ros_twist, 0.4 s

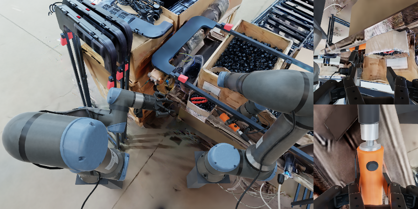R 241 -442 25, 8 15 -99, -48 87 9, 39. L 263 -100 178, 7 -87 -48, 99 11 -6, 53. Camera -190 -27 1016, 49 0 -87, -1 -100 -1

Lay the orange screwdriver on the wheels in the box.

right_twist: {linear: {x: -0.020, y: -0.018, z: 0.045}, angular: {x: 0.00, y: 0.01, z: 0.00}}
right_gripper: {position: 0.000}
left_twist: {linear: {x: 0.000, y: 0.000, z: 0.000}, angular: {x: 0.00, y: 0.00, z: 0.00}}
left_gripper: {position: 0.052}
